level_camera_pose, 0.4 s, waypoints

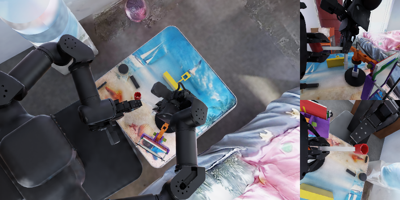R 29 1282 116, -55 83 -6, 36 31 88, 12. L -54 1242 131, 87 39 30, -35 92 -17, 29. Camera 1497, 0 99 12, 100 0 0
R507821279445583494536531588012 L486811283587539530465592483029

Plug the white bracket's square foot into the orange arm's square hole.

R509802290448585492506513599000 L485810282588539528465592482030
